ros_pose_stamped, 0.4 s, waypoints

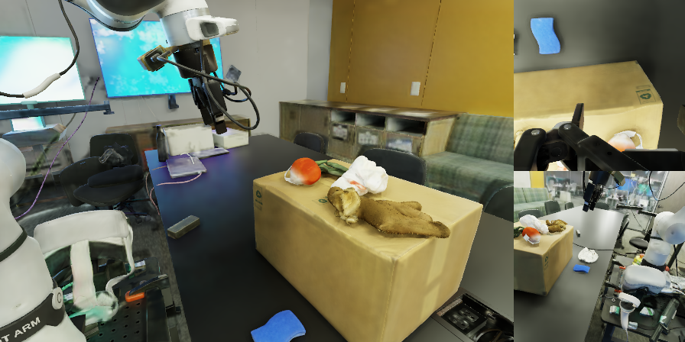R 371 113 460, 21 7 -98, -5 100 6, 89. Camera 242 -427 560, 36 87 -35, 92 -39 -4
pose: {position: {x: 0.3706, y: 0.1130, z: 0.4598}, orientation: {x: -0.020, y: 0.994, z: 0.034, w: 0.105}}
gripper: {position: 0.0886}

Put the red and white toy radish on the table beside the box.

pose: {position: {x: 0.5420, y: 0.1166, z: 0.4138}, orientation: {x: -0.044, y: 0.996, z: 0.016, w: 0.081}}
